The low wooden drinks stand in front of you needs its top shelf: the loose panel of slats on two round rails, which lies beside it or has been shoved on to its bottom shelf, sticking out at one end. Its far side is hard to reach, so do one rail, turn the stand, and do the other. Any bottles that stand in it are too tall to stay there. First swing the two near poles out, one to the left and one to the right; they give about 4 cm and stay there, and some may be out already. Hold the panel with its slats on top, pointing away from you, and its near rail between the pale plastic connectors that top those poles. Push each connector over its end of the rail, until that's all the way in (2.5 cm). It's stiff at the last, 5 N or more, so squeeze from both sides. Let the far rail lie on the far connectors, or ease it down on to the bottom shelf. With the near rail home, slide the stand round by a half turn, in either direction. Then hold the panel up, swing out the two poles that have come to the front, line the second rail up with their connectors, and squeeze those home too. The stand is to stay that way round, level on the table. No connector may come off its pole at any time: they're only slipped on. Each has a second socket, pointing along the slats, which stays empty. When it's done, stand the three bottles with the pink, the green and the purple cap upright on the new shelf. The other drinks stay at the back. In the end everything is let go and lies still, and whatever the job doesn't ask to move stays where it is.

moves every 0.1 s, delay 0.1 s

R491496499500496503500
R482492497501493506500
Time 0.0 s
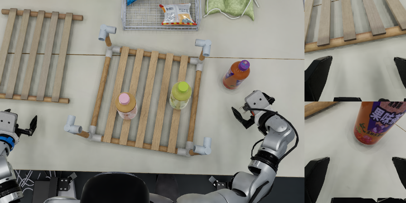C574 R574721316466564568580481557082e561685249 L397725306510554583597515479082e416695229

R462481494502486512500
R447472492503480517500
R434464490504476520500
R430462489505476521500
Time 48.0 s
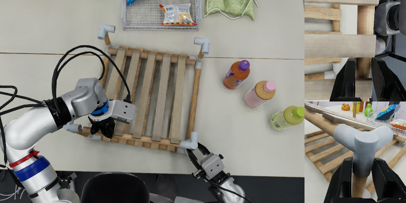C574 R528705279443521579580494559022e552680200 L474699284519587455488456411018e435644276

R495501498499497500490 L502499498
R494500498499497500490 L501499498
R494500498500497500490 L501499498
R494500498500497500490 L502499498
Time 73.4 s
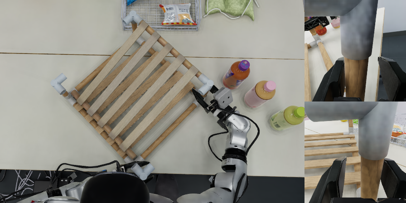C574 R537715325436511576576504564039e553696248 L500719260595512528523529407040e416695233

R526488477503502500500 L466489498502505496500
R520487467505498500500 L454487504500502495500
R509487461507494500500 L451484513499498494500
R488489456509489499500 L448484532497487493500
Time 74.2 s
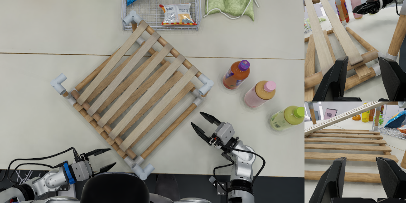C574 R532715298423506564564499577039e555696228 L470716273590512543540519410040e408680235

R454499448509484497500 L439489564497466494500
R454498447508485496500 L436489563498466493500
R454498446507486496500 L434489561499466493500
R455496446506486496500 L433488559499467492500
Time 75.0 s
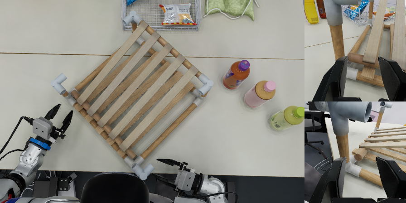C574 R502715262406508533532486594039e549692208 L433715309543512589590500457040e408679239

R491497490501497500500 L481489515503492499500
R497498497 L490488509505496500500
R499499498 L492487508505496500500
R499499498 L493487508505497500500
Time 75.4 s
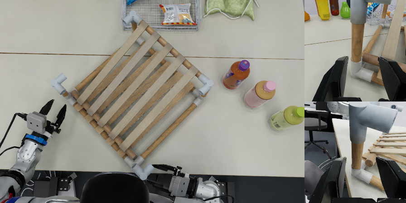C574 R498714259405509529528484595039e548691206 L429716312537514592593498463040e408680240

R499499498 L493486508505497500500
R500499498 L494489507504498500500
L496493504503498500500
L497496502
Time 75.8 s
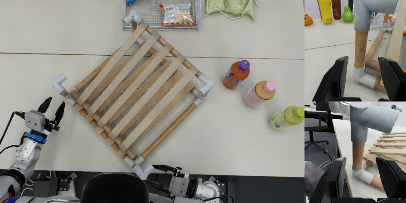C574 R498714258405509529527484595039e548691206 L428713314535510593594498465040e408680240

hold
hold
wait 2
R496501501 L503501505
R492501502 L504501511
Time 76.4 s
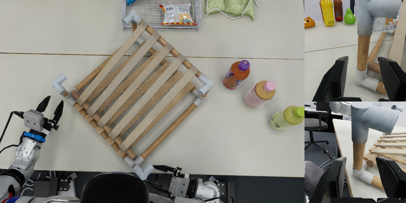C574 R498714258405508529528484595039e548692206 L427712315535509593594499465040e409680241

R483502505 L508503522
R477503506 L511506529
R477503506 L511507529
R480503504 L509509524497500502500
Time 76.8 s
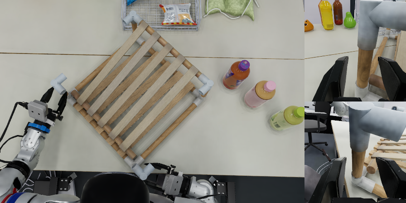C574 R492714260405507530528484595039e546694207 L431712324534507594594498466040e410683245

R487502503499500499472 L505508514498500502470
R493501502499500499472 L504507506498501501470
R504501502498503500483 L503504494499501501482
R512501504497506501494 L503503486499501501492
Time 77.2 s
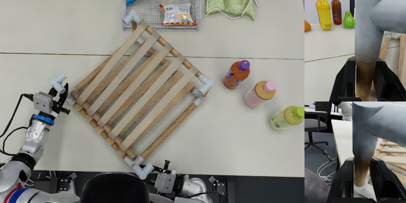C574 R489715261405509529528485595018e544695207 L432713328534508594594499466019e412685247

R524500507493511502494 L504503473499502501492
R534500511491514503494 L506503465498503501492
R541499517489518505504 L509502458498504501490
R545499521488520506500 L513502456499504500490
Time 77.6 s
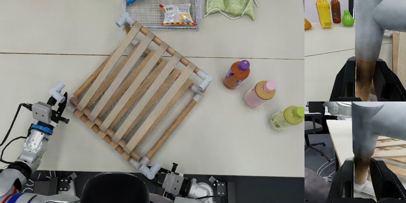C574 R496715261408509537536493593018e546692204 L432713319535509593594499465019e410683243

R546499525488521507500 L518502454500505500490
R547499528488521507500 L522501454500505499490
R546500531489521507500 L525501454499506500490
R545500533489522507500 L528501454499506499490
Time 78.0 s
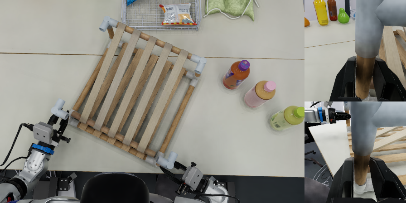C574 R512714268417508555556511582019e549688204 L436713302536509593593500464018e407678235

R541501533490521507500 L529501458500507499490
R539501533491520506490 L530501460500507499490
R531501528493516505490 L527501468499506499490
R526501524495513504490 L524500473499506499490
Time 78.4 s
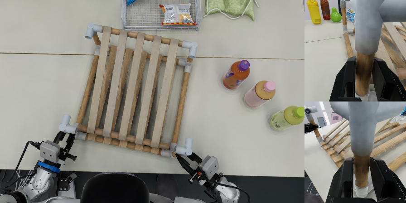C574 R522714275427508568568522570019e550688205 L442713292538509592592501461019e407676231

R517501515497508502490 L518501483499505499490
R511501509498505501490 L513501489499505498490
R507501505499503500490 L510501493499504498490
R505501504 L509501493499503498490
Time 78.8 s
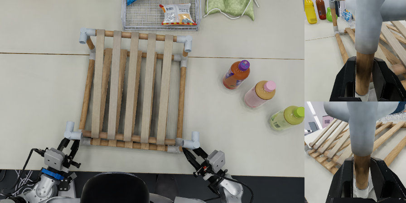C574 R526715279432508573572526564019e551689207 L445713287540509591591501460018e407676230

R505501504 L508501494499503499490
R505501504 L508501494499503499490
R504501503 L507501494499503499490
R503501502 L506501495499503499490
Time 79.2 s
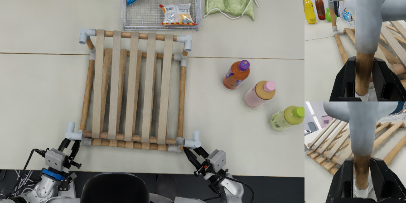C574 R527715280433508574573526563019e551689207 L445713287541509591591501459019e407676230

L505501496
R500500500499500500504 L503501498
L502500498
R498500499500500500490
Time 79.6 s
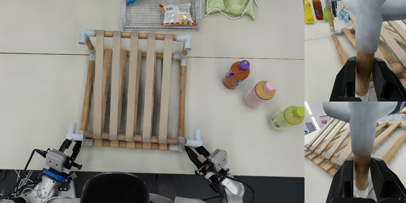C574 R528715280434509575574526562019e551689207 L446713286542509590591501458018e407676229

R498500499
R498500499500499500504
R498500499
R498500499500499500490
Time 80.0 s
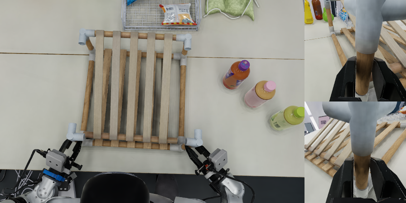C574 R528715281435509575574526562019e551689207 L446713286542509590590501457018e407676229

R498500499
R498500499500499500504
R499500499 L498501501499500498490
R500500499501500499490 L496501501498499496490
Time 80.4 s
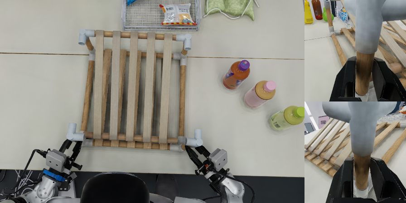C574 R528715281435509575574526561019e551689207 L446713286543509590590500457018e407676229

R501501499 L490503502496499492490
R502501499502500499504 L486504503495498490490
R503502499 L483505503494498487490
R504503499499500500490 L482506504493496486490
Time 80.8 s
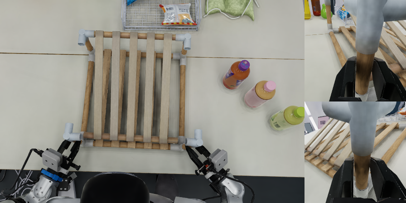C574 R528715281435508576575525561019e551689207 L445713286545509589589489456019e407677230

R504503499498500501490 L481507504492495487490
R504503499497501502504 L482508504492495488490
R504503499 L484507504494495491490
R503502499498501501490 L486506505496495494490
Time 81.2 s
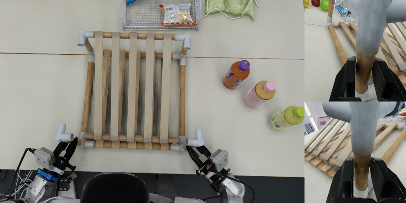C574 R529715281435507576575525561019e551689207 L442715286547508588585469458019e407677231

R503502499 L489504505497495498490
R503502499498500501504 L490503505498495500490
R503502499 L491503505499495501490
R502502499499500500490 L491503505499496501490
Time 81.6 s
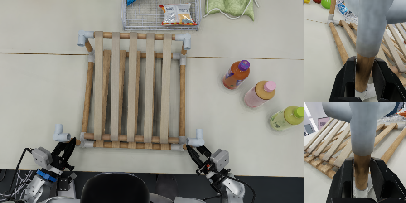C574 R529715281435507576574527561019e551689207 L441716286546508588585466459019e407677231

R501502499 L491503505499496502490
R501501499499500499504 L493502504499497502490
L493502504499497502490
R501501500500500499490 L495501503
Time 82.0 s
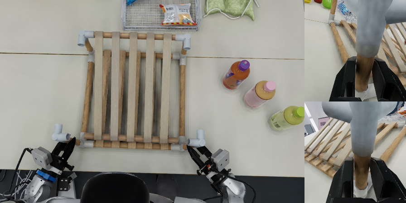C574 R529715281435508576574527561019e551689207 L441716286546509589585466460019e407677231

L496501503
R500500500500500500504 L497501502
L497501502
L498501501
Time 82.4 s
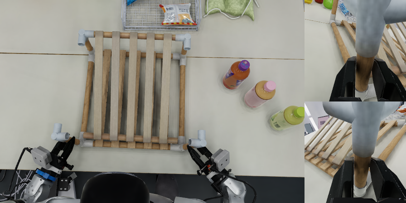C574 R530715280435509576574528561019e552689207 L440716286545509589585467460019e407677231

hold
hold
hold
R500500500500500500528 L499501500500499500523
R500500500500500500528 L499501500500500500523
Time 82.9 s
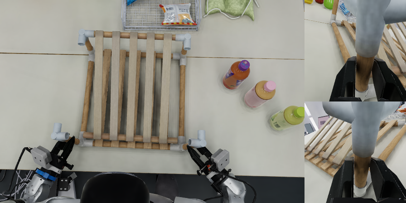C574 R529716280435509575574528561023e552689207 L439716287544509589586467461021e407677231

R502498498501500500518 L503498499501503500516
R505497495 L507496497502506499500
R512497484499498498500 L504492497504509499500
R518495477496496497500 L502489497506512499500
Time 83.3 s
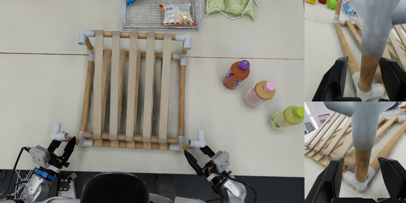C574 R530717277434512574574529561045e553686206 L439716287546509588585467459040e407676231

R510497469489487492500 L498484496508515499500
R499499465484480488500 L498481496510518499500
R476502463482472484500 L497482496509516499500
R460505463482467482500 L498486497508514499500
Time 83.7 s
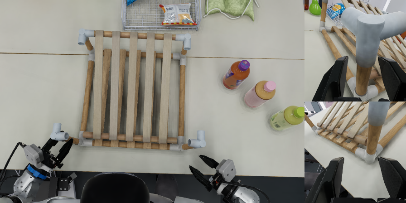C574 R532717266425530559566533567045e557677204 L438711286559501580577470443040e407675232

R446508469488465481491 L499492497504509500500
R441509475493466481491 L500496498502505500500
R445509485499472482494 L501498498
R453508490501476482500 L501499499
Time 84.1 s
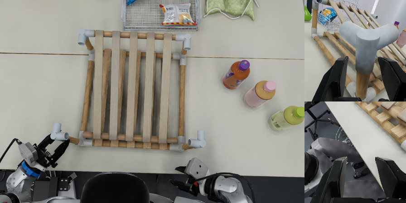C574 R514720257419555521542530585037e564669213 L437708286566497575571473436040e407674233

R467506495502484485500 L501500499e501502493
R477506496502488486500 L502500498e501503492
R486505498501492488500 L503499499502501500475
R488503500501492490500 L503498501502501500475
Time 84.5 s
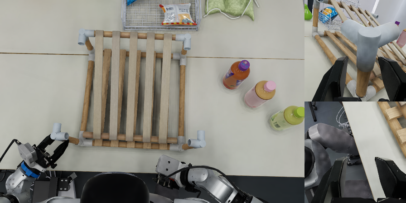C574 R502721260428569510528516595037e567675229 L437708285566497575571472436035e407674231

R491502498499494491500 L501501499501500500486
R489502498499495492500 L500501499500500500494
R494502500500495488500 L500501499500500500494
R496502505503495486500e484497543 L500501499499500500495
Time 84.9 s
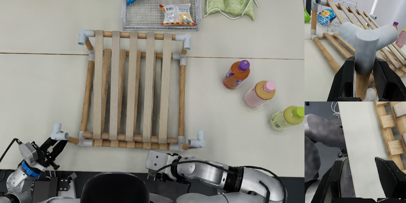C574 R499720265437577509521506598037e566671248 L437708286567496574571473435021e407675231

R502500518507494479500 L499501499499500500505
R507499532512494473500 L500501500
R513497543515495470500 L500501500
R518497547515497469500 Le501502494
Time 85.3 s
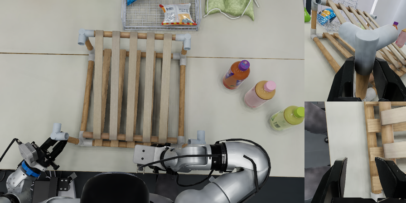C574 R498719273456588516512488599037e558669265 L437708286567496574571473435021e407675231

R515498532509500479500 Le501502494
R508498516504501490500
R504499505
R499497504
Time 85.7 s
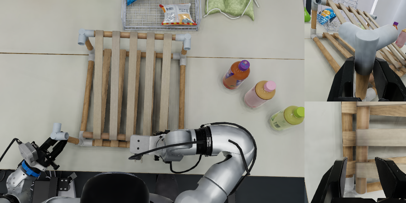C574 R503719282476594523506478597037e550666274 L437708286567496574571473435021e407675230

R498497504
R498496504
R498497504
R498498503
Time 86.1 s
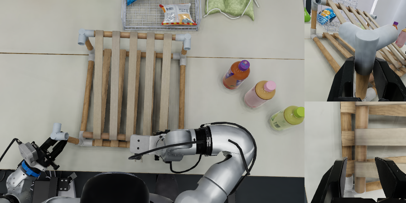C574 R503719282477594524506477597037e550666274 L437708286567496574571473435021e407675230

R499498502
R499498501
hold
hold
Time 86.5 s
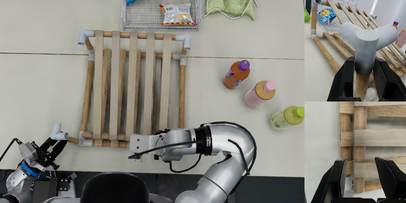C574 R503718283476594524506477597037e550666274 L437708286567496574571473435021e407675230

hold
R499504502
R498508503
R498516505
R498522507
R499521507e498508500 L499501500
R499518507501501500500e498504501 L499501501
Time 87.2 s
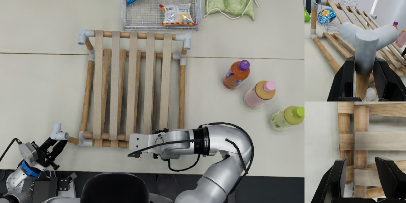C574 R502723284476594523506477597037e549669274 L437708286567496574571473435021e407675230

R500512503
R500507502
R500498497498499500471
R501491495495499500471
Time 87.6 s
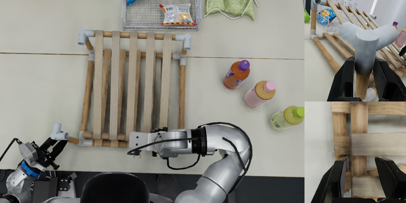C574 R501726285476594524508477597024e549668274 L437708286567496574571473435021e407675230

R500477491490499500484
R499466490487500500490
R499458489485500501490
R499454489483501501490 Le501502494
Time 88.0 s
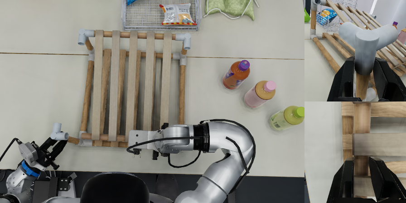C574 R502718283476596512506489599018e549663275 L437708286567496574571473434021e407675229

R499454492483501501490e499463496 Le501502494
R499456494484501501490e498465495
R500466496487501501490
R500475498489501501490
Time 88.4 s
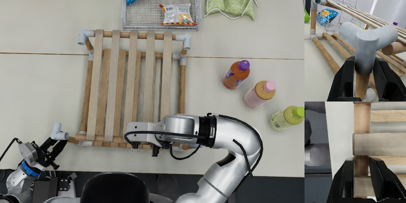C574 R501701280475596493507509599018e548650274 L437708286567496574570473434021e407676228

R501487500494501500490
R501494501497501500490
hold
hold
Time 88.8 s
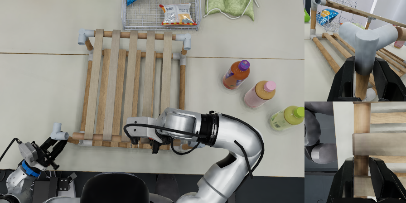C574 R501698280474596489507513599018e548648273 L437708286567496574570473434021e407676228

hold
hold
L501500500500500502500
R501499501 L502499500500500503500
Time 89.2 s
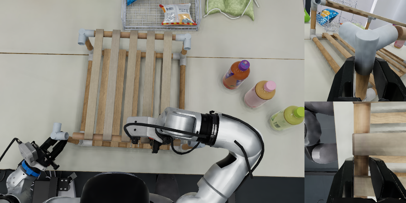C574 R501698280474596488507514599018e548648273 L437708286567496574570473434021e407676228

L504499500499500506500
R500498501 L506498500499500508500
R500498500499501500490e500489496 L508497499500501508500
Re500488495 L508497499500501506500
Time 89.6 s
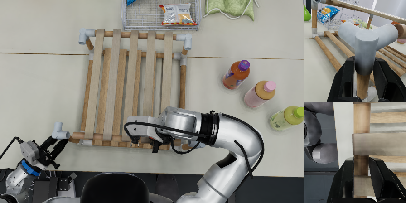C574 R501697280475596488508515599018e548647273 L439708286567502574573479435021e407673229

L506498499500501505500
R499502499 L506498499500501504500
L506498499500501505500
L507498498500500505500
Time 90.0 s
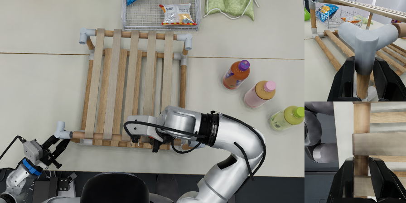C574 R501697280474596488508515599018e548645272 L440707287567506574574482435021e406670230

L508498498501500506500
L508498498501501507500
Re499494497 L509498497501501508500
Re499493497 L510498497501501509500
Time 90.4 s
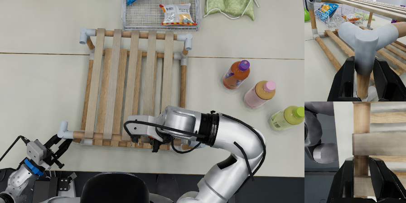C574 R501697280475596487508515599018e548644272 L442706287566511575576490435021e406667232

R499500500 L512498497502502509490
L513498497501502509490
R498500499 L512499497501502509490
R497499499 L514500497501503509490
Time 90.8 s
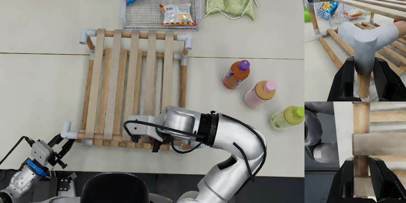C574 R502697280475596487509515598018e548643272 L444706286563517576578498437021e406664233

R496499500 L513500497501504508490
R497499500 L512501497500504506490
R497499500 L509501496499503504490
R497499500 L507501496499503502490
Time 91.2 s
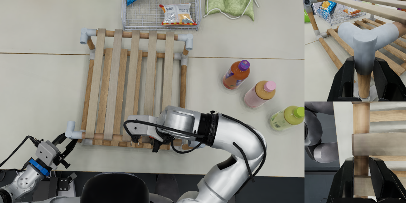C574 R502698280475596487509516598018e547643272 L446706287561521576577506437021e406661235

R498499500 L506501496499503501490
R498499500 L506501496500504500490
R498499500 L506501496500504500490
R498499500 L506501496500504501490
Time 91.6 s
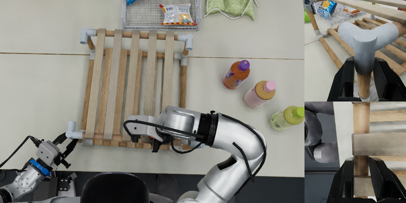C574 R502697280475596487509516598018e547643272 L446706287561521577578506437021e406661235

L506501496499504501490
L506501496499504501490
L506501496499504500490
L506501496499503500490
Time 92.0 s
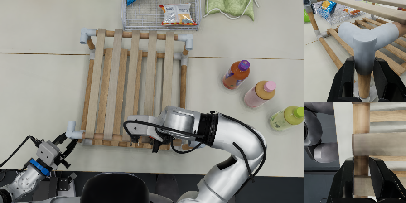C574 R502697280475596487509516598018e547643272 L446706287561521577577506437021e406661235

L506501496499503500490
L506501496499503500490
L506501496499504500490
L505501497500503500490
L504501497
R499499501501499501518 L503501498500502500490
R499500501501499501519 L501501499500501501490
R502495501500500500514 L501501499
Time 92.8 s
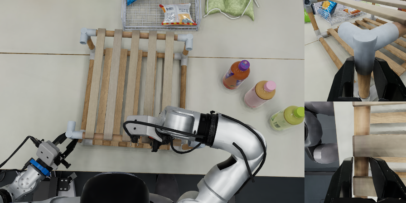C574 R501697279474596485507517598033e548643271 L446706287561521577578506437021e406661235

R503490504 L500502499500500501490
R508483511502501504500
R513479516503501508500 L501502499
R519483524504501517500 L501502499500501500490
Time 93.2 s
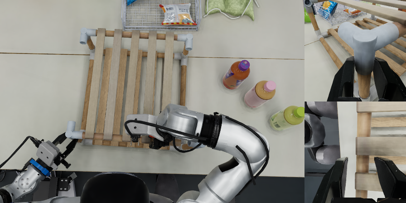C574 R500691282466593488505515599035e551643268 L446706287560521577578506437021e406661235

R525490528503502521500 L500502499
R528495529503503526510 L498501499500501498490
R529496527502503527510 L497501500499501497490
R537499520500506528506 L497502499499500496490
